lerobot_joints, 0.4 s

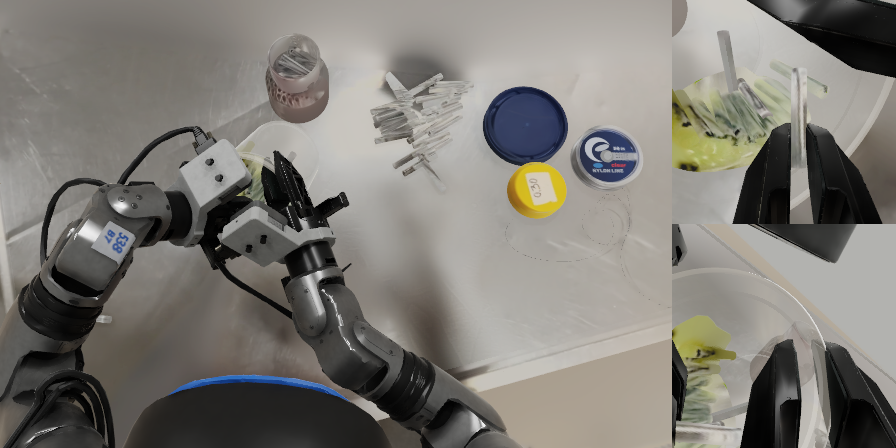R joints -28 -4 48 -18 -22 41 -18, 324 48 143, 93 36 -5, 32 -73 60, 10. L joints -43 48 -17 -21 -30 75 -41, 286 75 88, 26 -62 -74, -84 -52 14, 7. Camera 106 -21 700, 26 0 -96, 2 -100 0
{"right_j1.pos": -28.2, "right_j2.pos": -3.7, "right_j3.pos": 47.7, "right_j4.pos": -17.7, "right_j5.pos": -21.9, "right_j6.pos": 40.7, "right_j7.pos": -17.6, "right_grip.pos": 13, "left_j1.pos": -43.3, "left_j2.pos": 48.5, "left_j3.pos": -16.6, "left_j4.pos": -20.8, "left_j5.pos": -30.4, "left_j6.pos": 75.4, "left_j7.pos": -41.2, "left_grip.pos": 9}

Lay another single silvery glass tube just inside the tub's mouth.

{"right_j1.pos": -28.2, "right_j2.pos": -3.7, "right_j3.pos": 47.7, "right_j4.pos": -17.7, "right_j5.pos": -21.9, "right_j6.pos": 40.7, "right_j7.pos": -17.6, "right_grip.pos": 0, "left_j1.pos": -42.7, "left_j2.pos": 48.4, "left_j3.pos": -16.9, "left_j4.pos": -20.5, "left_j5.pos": -29.9, "left_j6.pos": 74.4, "left_j7.pos": -41.1, "left_grip.pos": 24}
